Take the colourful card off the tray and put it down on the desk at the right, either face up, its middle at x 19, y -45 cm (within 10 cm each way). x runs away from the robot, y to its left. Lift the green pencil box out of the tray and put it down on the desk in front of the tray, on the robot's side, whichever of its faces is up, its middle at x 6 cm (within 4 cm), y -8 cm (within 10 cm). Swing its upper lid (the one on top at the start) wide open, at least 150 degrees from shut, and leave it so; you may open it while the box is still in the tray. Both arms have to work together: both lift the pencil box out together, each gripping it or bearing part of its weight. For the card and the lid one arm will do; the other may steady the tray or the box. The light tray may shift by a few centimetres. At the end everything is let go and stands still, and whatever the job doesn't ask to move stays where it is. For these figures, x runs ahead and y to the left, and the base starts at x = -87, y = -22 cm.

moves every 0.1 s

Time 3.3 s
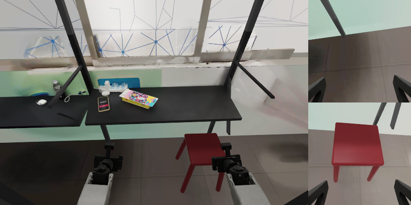C540 R588690358511564576599485499089e575656208 L439690362491563577599516499089e446656210 E500540

R486496501500496496500 L499497503501501499500 E500501
R470491502500492492500 L497497503502502499500
R467490501500491492500 L497497504503502499500
R471488502500492491492 L495496504503501499500
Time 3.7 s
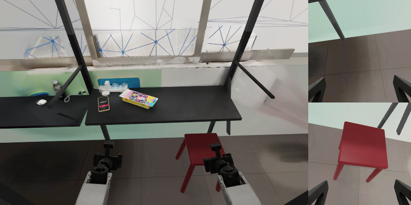C540 R576690357509564576596475509087e576656207 L438688364493560580599514498090e445656211 E500540

R472486503500491490492 L495497504503502498500
R475485505501492491495 L497497504502502498500
R472485505501492492500 L495497504502502499500
R469487504500491491500 L495497504503502499500
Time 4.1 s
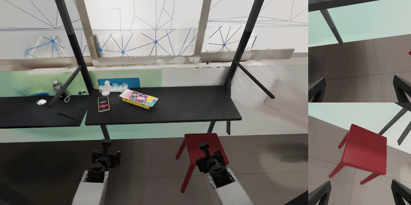C540 R565686358509564577590463521081e580655209 L437685366497556582599512496090e444656212 E500540

R472487504500492492500 L496498503503502499500
R472485505501492491491 L495499503502501499500
R471485505501491490491e502499513 L496498504502502498500
R471486505501491492500e500500513 L496497504502502499500
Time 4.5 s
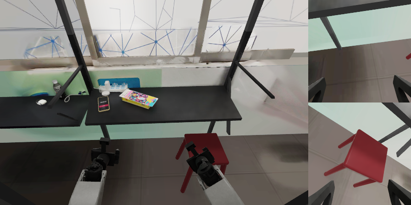C540 R553683359507563577581451533072e583655214 L436682368500553585599509494090e442656213 E500540

R469486504500492493500 L495497504503502499500
R467485504500491491500 L495497504503502499500
R469485505501491492500 L496499503502501499500
R475483507502492491491e493500515 L496498504502501499500
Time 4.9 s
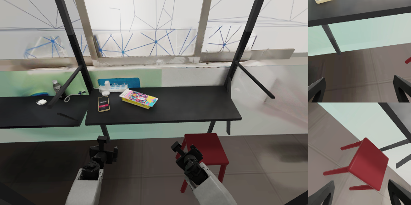C540 R539679359505563577569442543070e584654220 L435680370502549587599508493090e441655214 E500540

R473485506501492490491e477503509 L496497505503502498500
R468488503500493493495 L496497504502502498500
R459488501499492494500 L494497503502502499500
R463487503499491492500e476501510 L496497504503502499500
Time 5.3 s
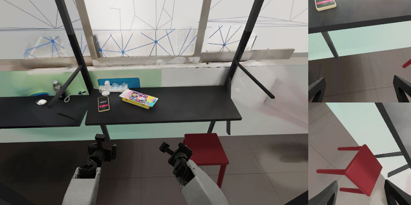C540 R527675360504564577555434551063e577655223 L434677373506545589599506491090e440655215 E500540

R471486505501493493500 L496498504502502499500
R467485505501492493492 L496498504502502499500
R465487504500490491492e487498517 L496496505503502499500
R471487505500492492495 L495497504503501499500
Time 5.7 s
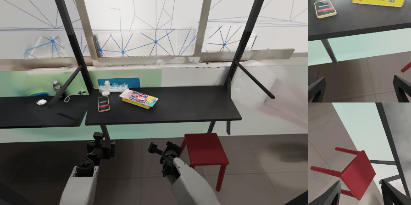C540 R515672361503564577539429558055e572654229 L433674375509541591599504489090e438655216 E500540

R467485505501492493495 L496498503502502499500
R464485504501491491495e486496520 L496498504502502498500
R471486506501492492500e481498514 L495498504502502499500
R468485505500492493500 L494497504503501499500
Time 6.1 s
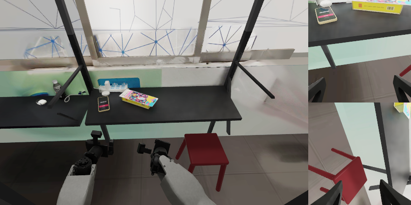C540 R503669362502564577523425562050e568653236 L432671377512537592599502487090e437655218 E500540

R464487502499491493500 L496498504503502499500
R469485505501492493500e478496513 L497499503502502499500
R486487508502496496500e474501497 L497501502
R483492501500497498491 L497500501501501499500
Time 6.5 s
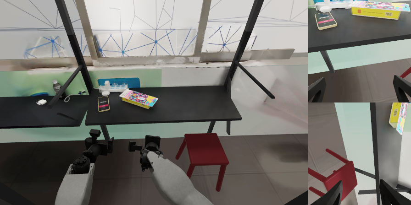C540 R493663364501563578511423563048e561652240 L431669379514533593599501485090e436654219 E500540

R478500494498495497491 L497501501
R483498499499496496500e478500495 L497501501
R490491505501497497500e475500493 L498502501501501500500
R486491501500498500500 L498502500
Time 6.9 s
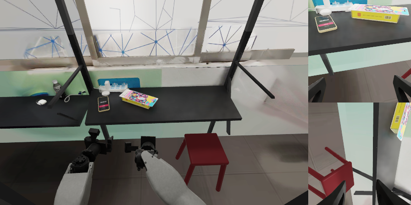C540 R489663365501564577503423564041e555652240 L431668380515531594599501484090e436654220 E500540

R481498494499496499500 L498503499
R490498498 L498503499
R493497501500498498500e486500496 L498502500500501499500
R493494503e485499497 L498502500
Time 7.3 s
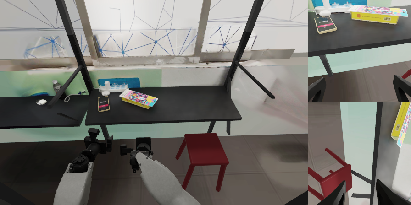C540 R485663364500564577498423564041e553651239 L431668380516531594599500484090e436654220 E500540

R491495500500499500500 L497503500
R490498496 L498504499
R498499499 L499504498
R501499501 L499504498
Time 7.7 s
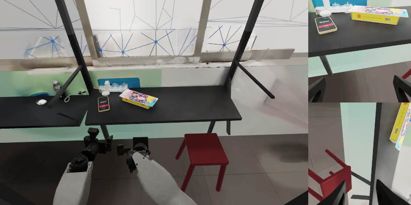C540 R482662363499565576497424565041e550651239 L430668380516531594599500484090e436654221 E500540

R501499501 L499505498
R500498501 L499504499
L500503499
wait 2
B505500501
B510500501
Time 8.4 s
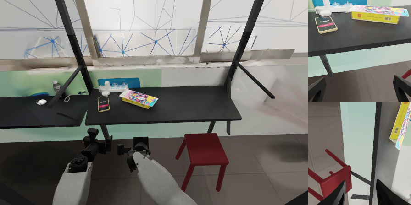C540 R482662363499565576498424565041e550651240 L430668381516531594599500483090e435654221 E500540

B515501501
B518501501
B520501501
B520502501
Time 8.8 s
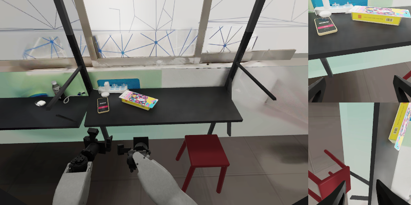C541 R487664362498565576497424565041e556653239 L434670378515531594599500485090e441656219 E500540

B520502501
B520502501
B520502501
B520502501
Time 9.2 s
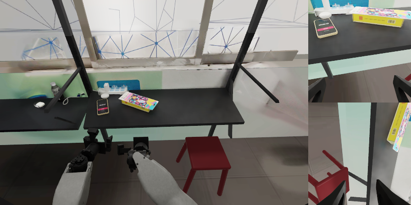C540 R484663364498565576497424565041e553652242 L431669381514531594599500485090e439655221 E500540

B520502502
B520503502
B520503501
B520503501
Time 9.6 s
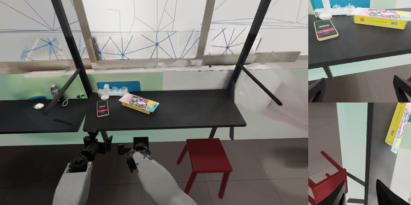C540 R484660362497565576496424565041e555649240 L431666378514531594599500486090e441652218 E500540

B520503501
B520502502
B520502502
B521502501
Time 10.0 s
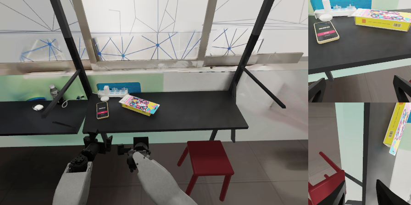C540 R489663367498565576497424565041e558652244 L436669384514531594599500485090e444655224 E500540

B521502501
B521503501
B520503502
B520503502
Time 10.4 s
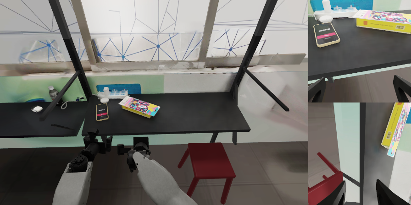C540 R485662367498565576497424565041e554651244 L432668384515531594599500485090e439654224 E500540

B520503501
B520502501
B520502501
B520502502
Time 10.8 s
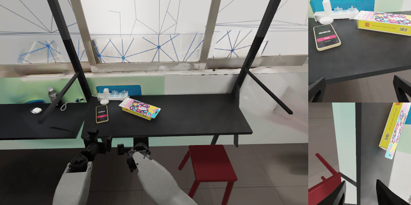C541 R482662362498565576497424565041e551651239 L429668379515531594599500484090e436654219 E500540

B520502502
B520503502
B520503501
B520503501
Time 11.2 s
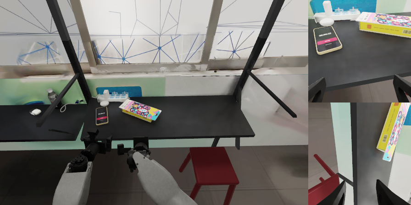C540 R482665362497565576496424565041e553654240 L429671378513531594599500486090e439657219 E500540

B520503501
B520502501
B520502501
B520502502
